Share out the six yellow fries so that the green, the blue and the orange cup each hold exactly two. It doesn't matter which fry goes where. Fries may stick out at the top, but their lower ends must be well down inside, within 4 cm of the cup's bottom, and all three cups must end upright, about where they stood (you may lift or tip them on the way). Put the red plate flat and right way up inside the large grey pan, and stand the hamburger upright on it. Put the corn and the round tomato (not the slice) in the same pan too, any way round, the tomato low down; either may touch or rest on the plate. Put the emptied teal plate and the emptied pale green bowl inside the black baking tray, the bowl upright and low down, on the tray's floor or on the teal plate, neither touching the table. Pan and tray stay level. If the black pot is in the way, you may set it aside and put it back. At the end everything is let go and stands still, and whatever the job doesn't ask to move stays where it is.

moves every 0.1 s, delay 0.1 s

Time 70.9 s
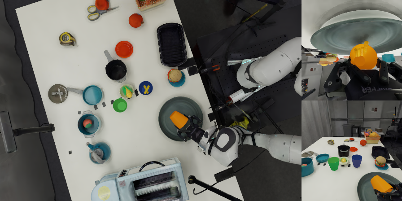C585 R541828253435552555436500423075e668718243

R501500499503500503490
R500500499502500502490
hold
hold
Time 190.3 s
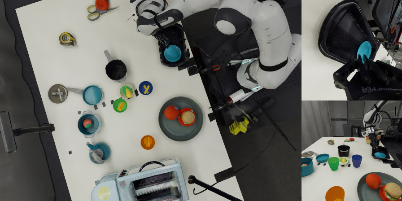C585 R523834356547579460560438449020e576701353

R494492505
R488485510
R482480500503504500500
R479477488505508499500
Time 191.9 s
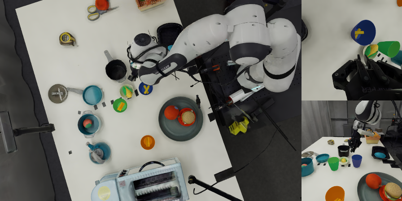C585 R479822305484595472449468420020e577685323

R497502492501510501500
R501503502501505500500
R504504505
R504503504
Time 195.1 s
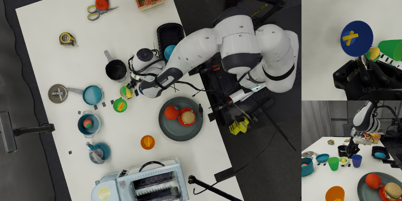C585 R477834298480595476439469427015e571691318

R487509497
R488507498
R489507498
R490507498
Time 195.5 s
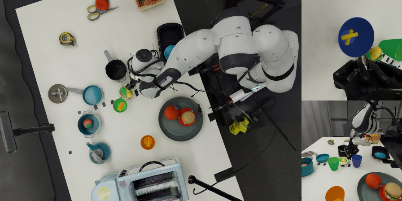C585 R476834298480595476439468427015e570693318

R492507498
R494506498
R496504498
R498501498
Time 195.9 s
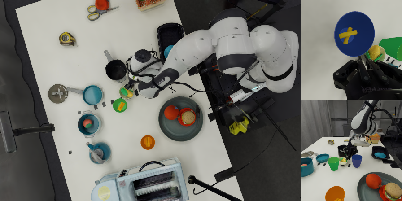C585 R474837298479595475439468427015e569695318

hold
R501498500
R502498500
R502498501
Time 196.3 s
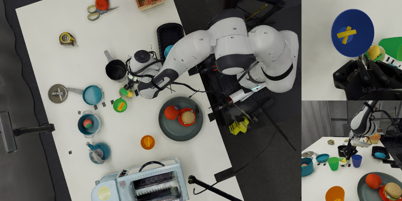C585 R473837297479595475439467427015e568696318

R502498501
R502498501
R502498501
R502498501
R502498501
R502498501
R502498501
R502498501
R502498501
R503499501
R503500500
R503500500
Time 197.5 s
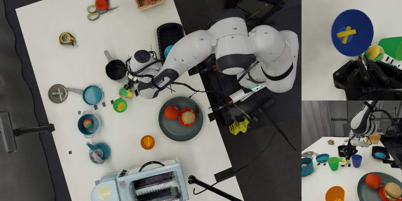C585 R474836297479595475440467427015e568695318

hold
hold
hold
hold
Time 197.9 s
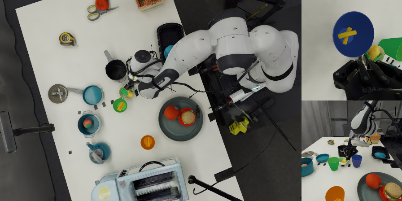C585 R474836297479595475440468427015e569694318

hold
R502486504
R505472508
R505457508
R505447506
R503461501
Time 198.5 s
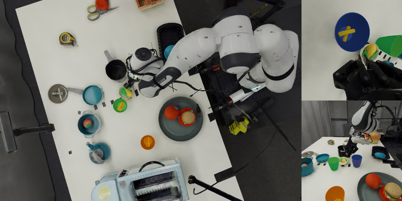C585 R473827299477594475440467427015e572690318

R501479496
R502495496500501497500
R502504497500501497500
R502506497500501497500
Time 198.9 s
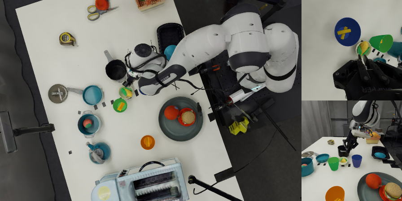C585 R473821299477594475441466427015e576686318

R501505497500501497500
R500504498500501497500
R499504498
R498503498
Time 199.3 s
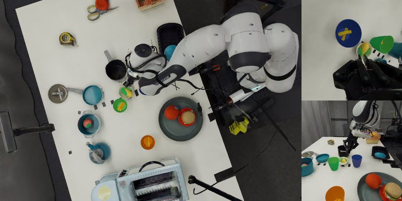C585 R474822299479594474440467427015e576686317

R496502499
R496502500
R496502501
R497503501
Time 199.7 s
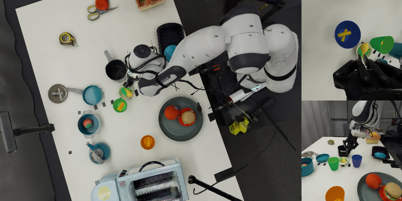C585 R474821298480595475440468427015e576686317

R498503501
R499502500
hold
hold
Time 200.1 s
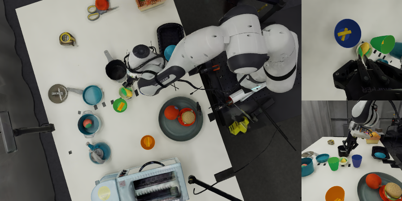C585 R474822298480595475440468427015e575687317

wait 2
R501499497503493503500
R502499495507486505500
R503500491513473508500
R504500489519462511500
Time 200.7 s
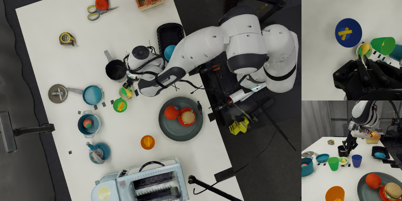C585 R473822297480595477449470419015e575687315

R505501489523454512500
R507500490525450511500
R508499491526447510500
R508497492526446509500
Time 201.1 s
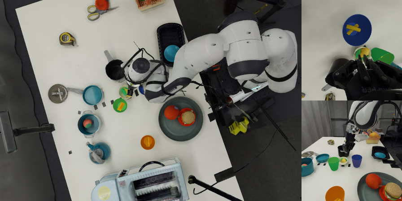C585 R474824293479597491495489401015e575687310

R508496493526446506500
R508496492527445505500
R507496491526446502500
R508496489526447500500
